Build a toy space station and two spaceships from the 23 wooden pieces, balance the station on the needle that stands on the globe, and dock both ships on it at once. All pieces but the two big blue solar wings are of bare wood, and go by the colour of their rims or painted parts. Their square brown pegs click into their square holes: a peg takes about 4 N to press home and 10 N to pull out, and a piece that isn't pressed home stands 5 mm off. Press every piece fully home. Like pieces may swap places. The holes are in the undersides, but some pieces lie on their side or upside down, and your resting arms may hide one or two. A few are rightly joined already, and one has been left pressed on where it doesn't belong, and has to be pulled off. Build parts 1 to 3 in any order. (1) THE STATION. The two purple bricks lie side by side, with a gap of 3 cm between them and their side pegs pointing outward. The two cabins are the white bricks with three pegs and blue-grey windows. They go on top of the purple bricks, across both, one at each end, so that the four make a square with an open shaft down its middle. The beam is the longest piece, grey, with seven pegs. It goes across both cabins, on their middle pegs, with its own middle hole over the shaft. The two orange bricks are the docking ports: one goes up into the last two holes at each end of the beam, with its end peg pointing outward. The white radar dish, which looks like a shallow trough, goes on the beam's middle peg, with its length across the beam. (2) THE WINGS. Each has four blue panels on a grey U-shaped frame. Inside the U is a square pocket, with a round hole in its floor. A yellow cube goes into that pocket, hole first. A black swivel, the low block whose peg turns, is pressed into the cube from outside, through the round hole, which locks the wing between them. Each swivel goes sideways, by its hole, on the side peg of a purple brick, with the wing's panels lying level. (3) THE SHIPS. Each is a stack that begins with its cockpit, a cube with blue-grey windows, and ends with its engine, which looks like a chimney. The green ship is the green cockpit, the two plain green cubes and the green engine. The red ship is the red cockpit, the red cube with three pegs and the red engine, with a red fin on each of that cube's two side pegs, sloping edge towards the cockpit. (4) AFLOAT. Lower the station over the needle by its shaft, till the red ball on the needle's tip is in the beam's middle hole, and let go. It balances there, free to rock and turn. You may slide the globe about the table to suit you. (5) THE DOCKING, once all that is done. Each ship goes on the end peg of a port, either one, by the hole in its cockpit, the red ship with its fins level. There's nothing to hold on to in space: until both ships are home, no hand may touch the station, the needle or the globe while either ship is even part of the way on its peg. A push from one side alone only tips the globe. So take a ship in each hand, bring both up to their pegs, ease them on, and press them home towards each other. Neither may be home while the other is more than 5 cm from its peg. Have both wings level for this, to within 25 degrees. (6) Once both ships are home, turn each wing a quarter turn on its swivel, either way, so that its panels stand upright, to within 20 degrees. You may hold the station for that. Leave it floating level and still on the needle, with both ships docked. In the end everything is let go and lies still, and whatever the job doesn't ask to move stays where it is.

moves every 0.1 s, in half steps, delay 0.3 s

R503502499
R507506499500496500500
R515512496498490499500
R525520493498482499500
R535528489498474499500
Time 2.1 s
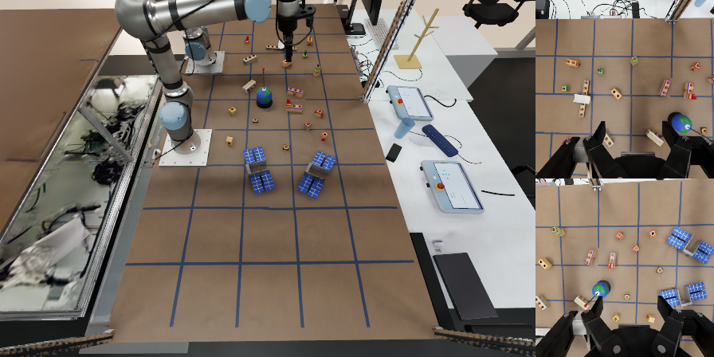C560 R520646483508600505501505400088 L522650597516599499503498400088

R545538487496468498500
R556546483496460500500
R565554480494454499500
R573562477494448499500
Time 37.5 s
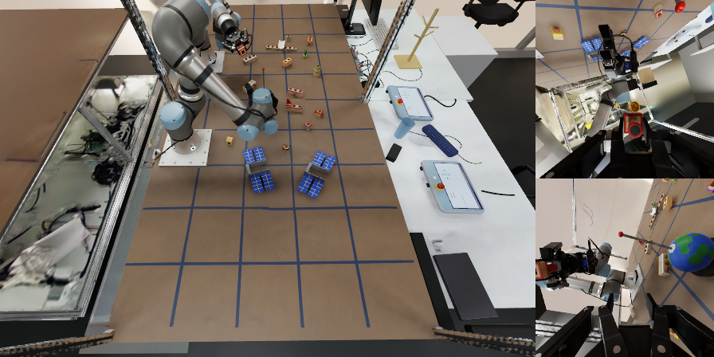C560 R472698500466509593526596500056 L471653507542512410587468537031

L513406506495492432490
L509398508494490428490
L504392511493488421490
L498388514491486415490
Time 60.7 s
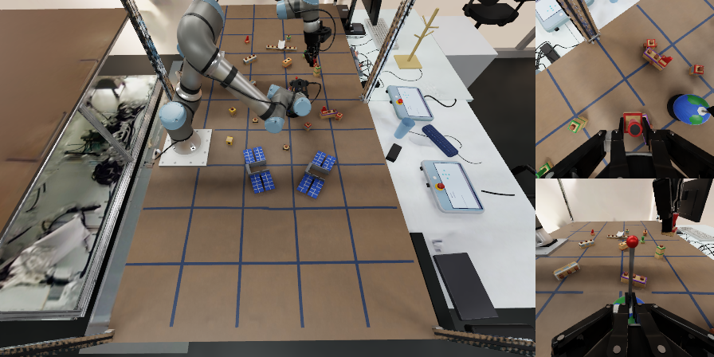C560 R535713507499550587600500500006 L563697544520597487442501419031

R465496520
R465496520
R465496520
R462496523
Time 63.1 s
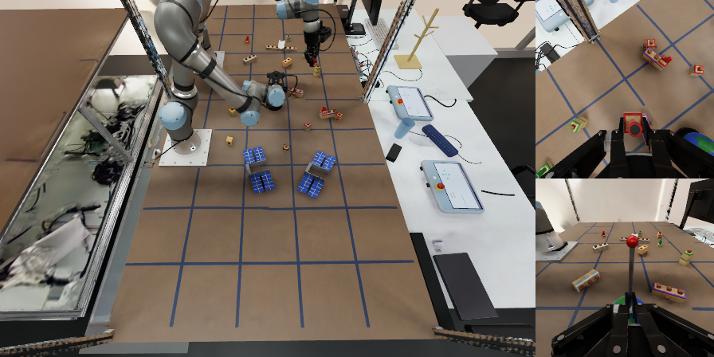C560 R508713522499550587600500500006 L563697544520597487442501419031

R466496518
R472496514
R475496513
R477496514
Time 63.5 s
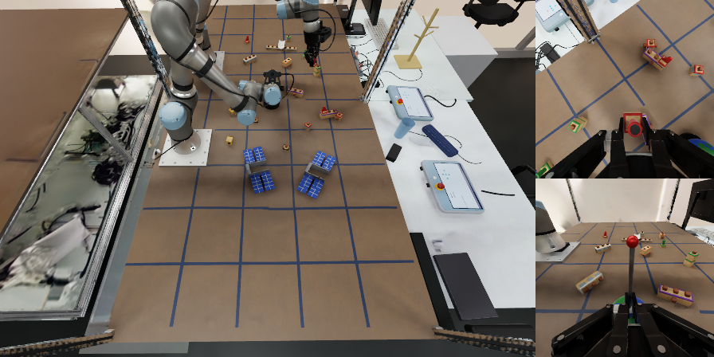C560 R504713524499550587600500500006 L563697544520597487442501419031

R479496513
R479496513
R482496512
R483498510
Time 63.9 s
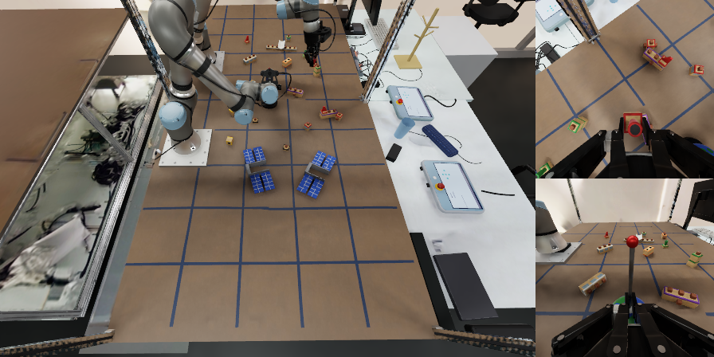C560 R500713526500550587600500500006 L563697544520597487442501419031

R485498509
R487498510
R489496506
R491496507
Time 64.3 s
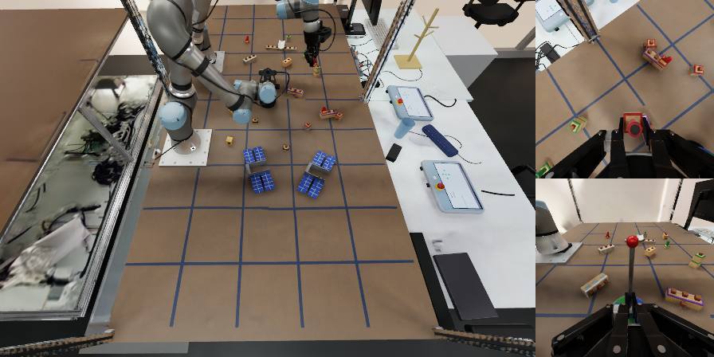C560 R498713527500550587600500500006 L563697544520597487442501419031

R491496507
R491498505
R491498505
R491498505
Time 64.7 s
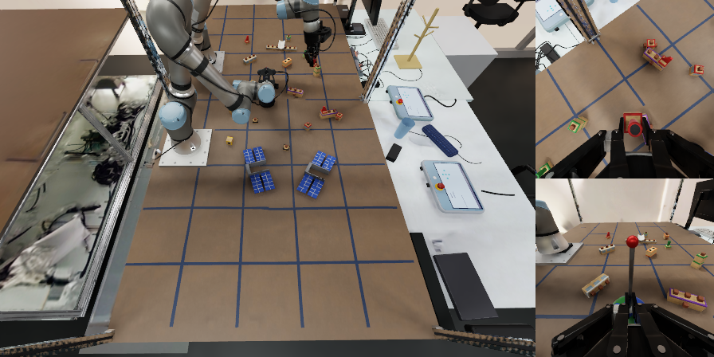C560 R497713528500550587600500500006 L563697544520597487442501419031

R491498505
R491498505
R491498505
R493496506
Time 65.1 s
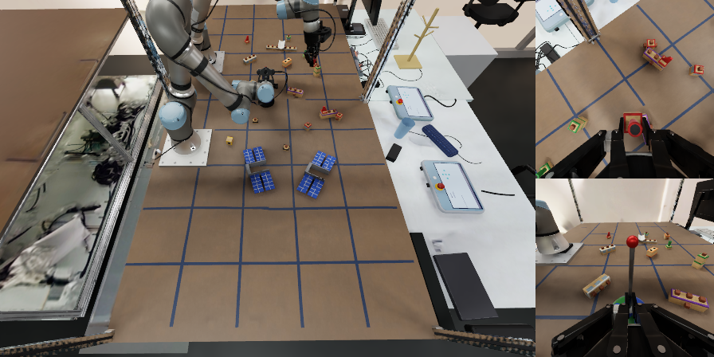C560 R496713528500550587600500500006 L563697544520597487442501419031

R493498506
R493498506
R494500504
R494500504
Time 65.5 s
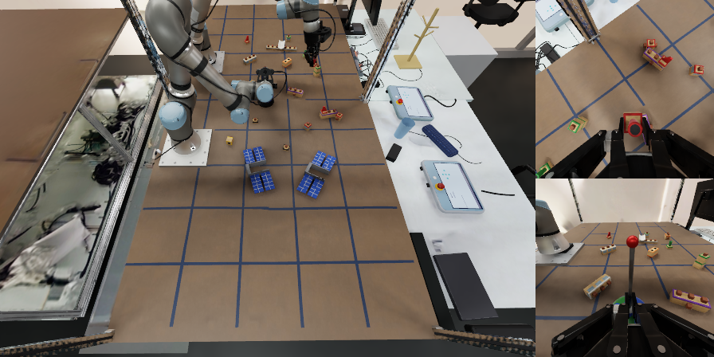C560 R495713529500550587600500500006 L563697544520597487442501419031

R495500502
R497500503
hold
hold
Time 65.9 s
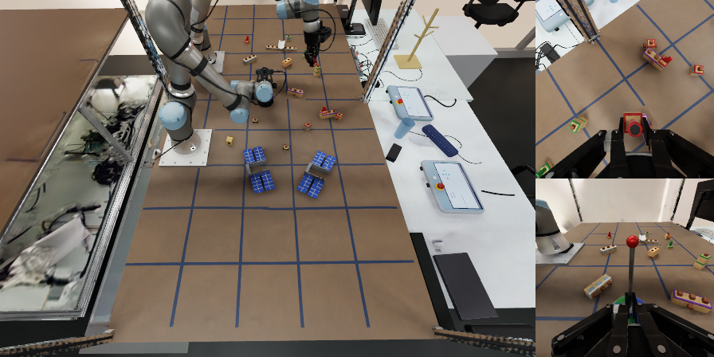C560 R495714529500550587600500500006 L563697544520597487442501419031

hold
R497498501500502500539
R497500501500502500539
R498500499500500500539
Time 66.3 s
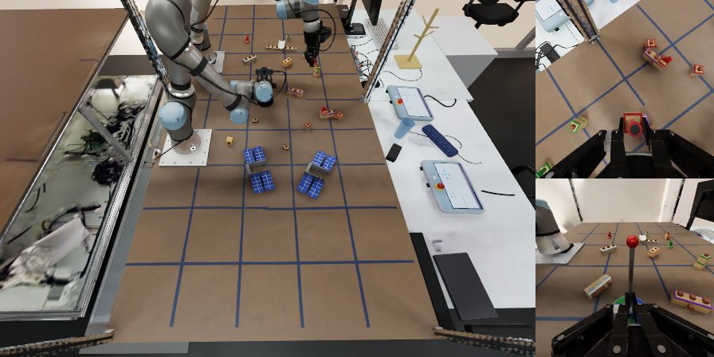C560 R494714529500550587600500500006 L563697544520597487442501419031

R500498500500500500539
R501500498500500500532
R501500498500500500517
hold
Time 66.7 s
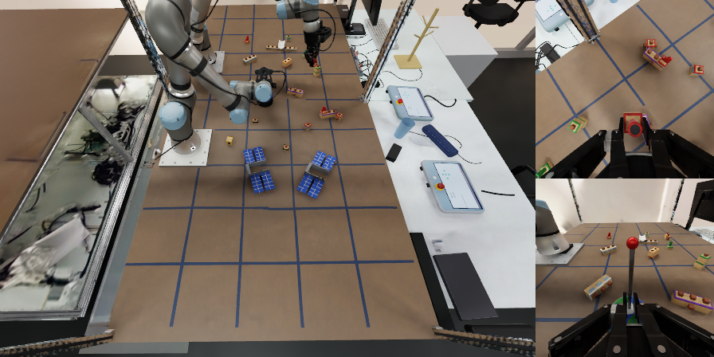C560 R494714529500550587600500500020 L563697544520597487442501419031

hold
hold
hold
hold
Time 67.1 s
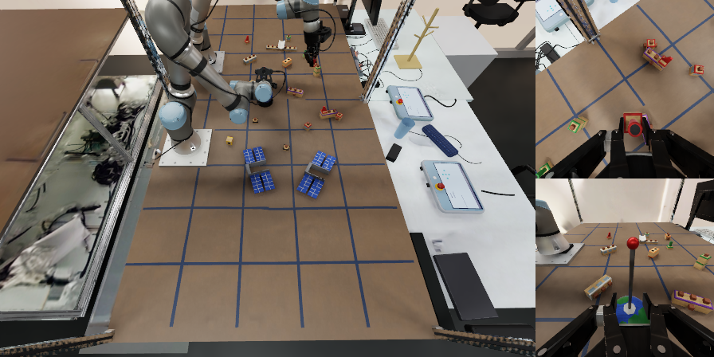C560 R494714529500550587600500500045 L563697544520597487442501419031

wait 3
R500494491
R499490482
R500486476
R499484471
R499484471
R499484473
R499486478
R500476461
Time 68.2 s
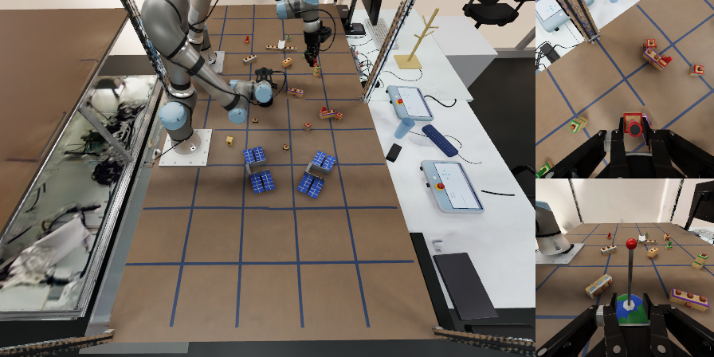C560 R494712527500550587600500500045 L563697544520597487442501419031

R499466443
R501470448
R500476461
R500486476
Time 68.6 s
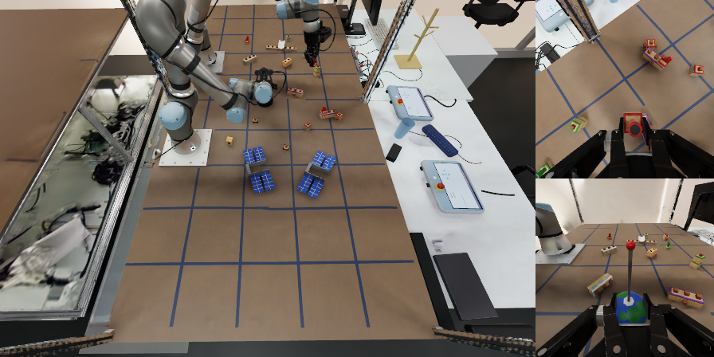C560 R494710523500550587600500500045 L563697544520597487442501419031

R498492488
R498496495
R499498497
hold
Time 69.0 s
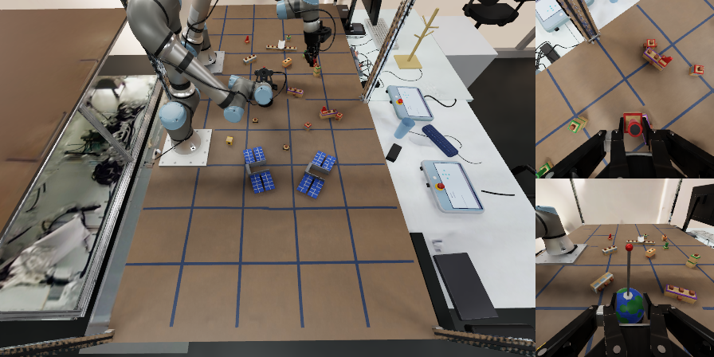C560 R494707518500550587600500500045 L563697544520597487442501419031

hold
hold
hold
R504502500498498499500
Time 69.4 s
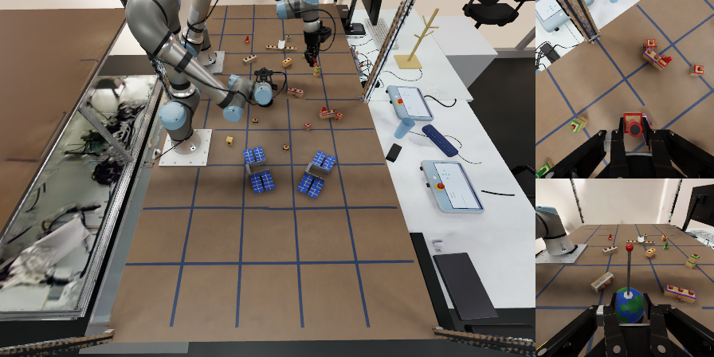C560 R494706517500550587600500500045 L563697544520597487442501419031

R518506495494496498500
R540510489490492493500
R564516482484486491500
R592524475477482488500
R617530466470476483500
R643536458463470480500
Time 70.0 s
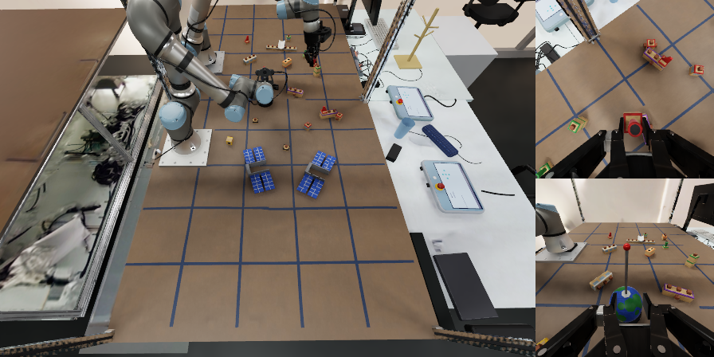C560 R496707517500551586600499501045 L563697544520597487442501419031

R665544452458466477500
R685550445454460476500
R701554444451458472500
R714558440447454471500
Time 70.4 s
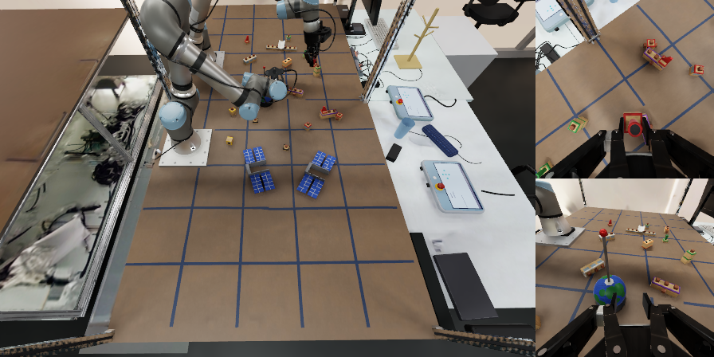C560 R510710513496561579599493511045 L563697544520597487442501419031

R720562441446452470500
R724564442445450472500
R723564444445450472500
R717562446444450473500
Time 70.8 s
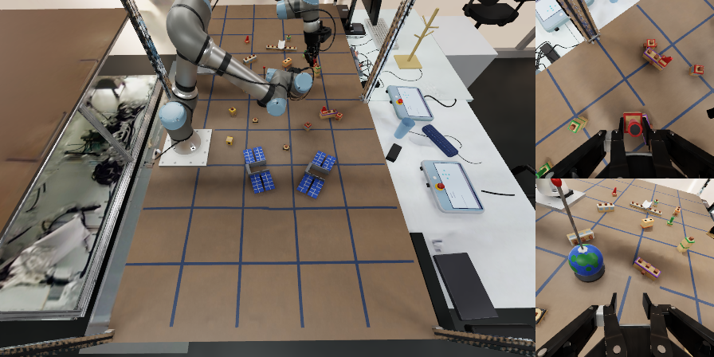C560 R533716506491577564594485530045 L563697544520597487442501419031

R709560451444452473500
R696556457445454476500
R681552461449456478500
R663548466452458481500
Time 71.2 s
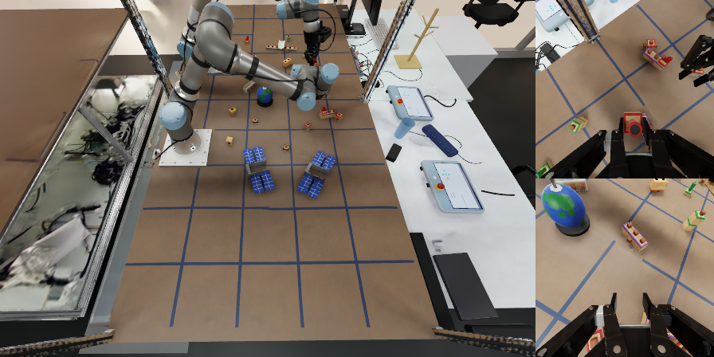C560 R560723498491590542584484552045 L563697544520597487442501419031

R643542473455462483500
R621538477461466485500
R599532482466472487500
R577526488474478491500
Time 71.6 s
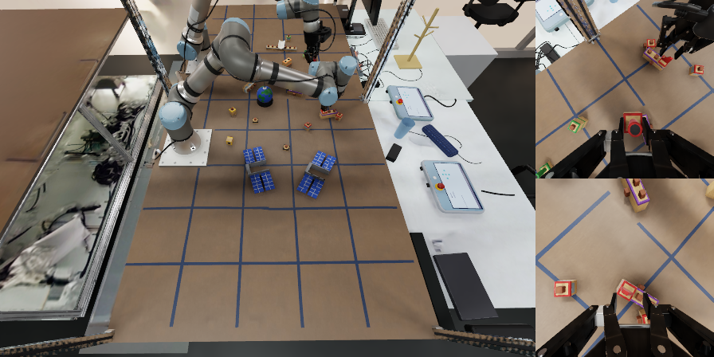C560 R583729493495598520571490570045 L563697544520597487442501419031

R553520493481484494500
R532514497488490497500
R518512499494494499500
R509510500
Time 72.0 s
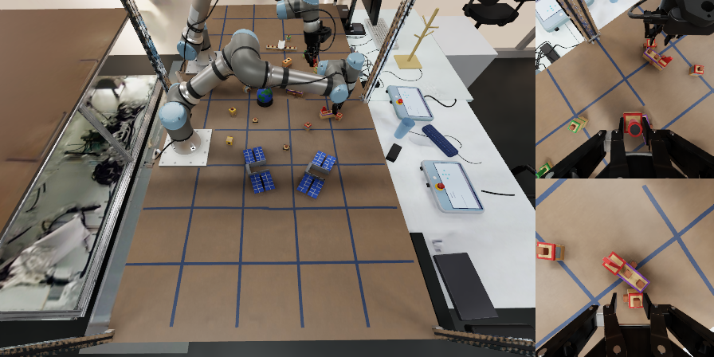C560 R596732490499600505561497579045 L563697544520597487442501419031

R502508501
R499508502
R499506502
R499506502
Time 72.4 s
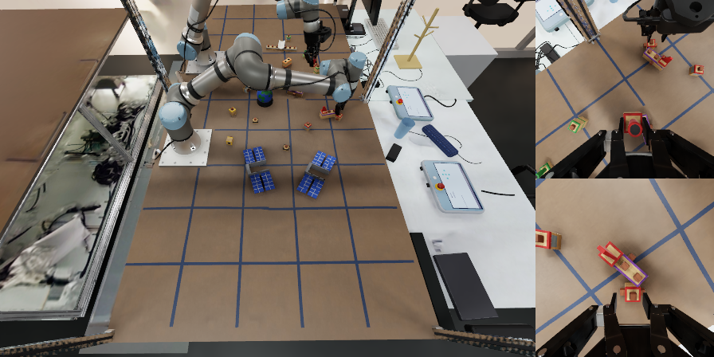C560 R600732490500600501559499581045 L563697544520597487442501419031

R499504502
hold
hold
hold
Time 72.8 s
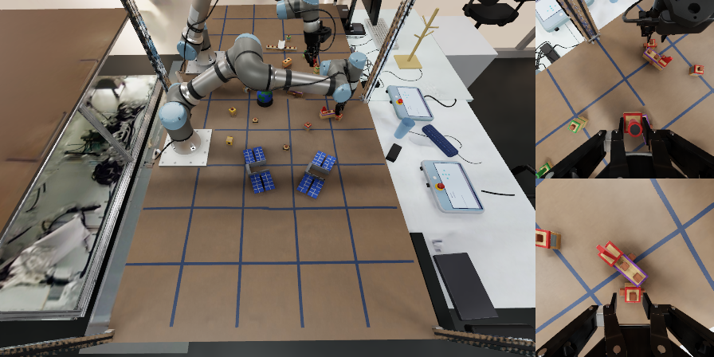C560 R600733490500600501558500581045 L563697544520597487442501419031

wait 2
R500500500500500500535
R500500500500500500535
R500500500500500500535
R500500500500500500535
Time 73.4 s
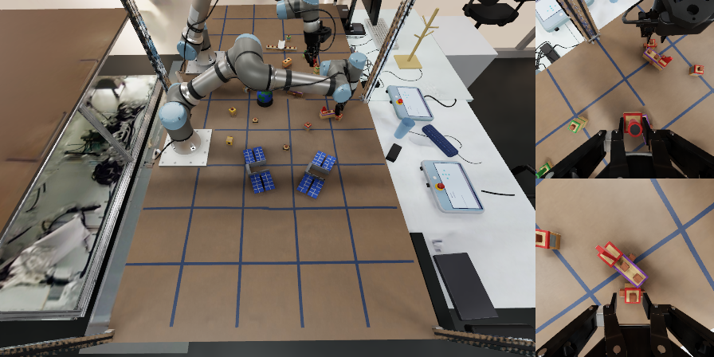C560 R600733490499600501558500581045 L563697544520597487442501419031

R500500500500500500527
R500500500500500500511
hold
hold
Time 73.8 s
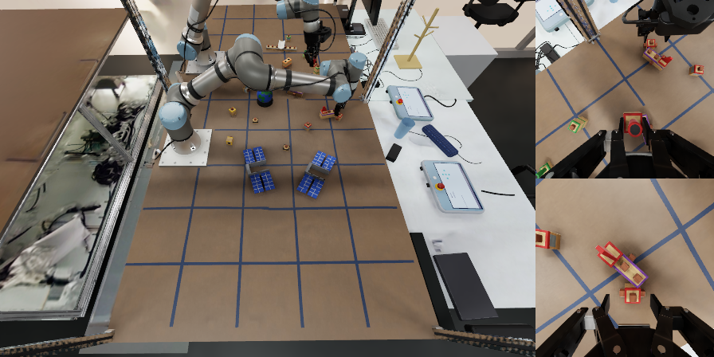C560 R600733490499600501558500581074 L563697544520597487442501419031

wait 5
R501506503
R505512504500502500500
R506520507
R507524509
R508530508
R504534506
R503536503
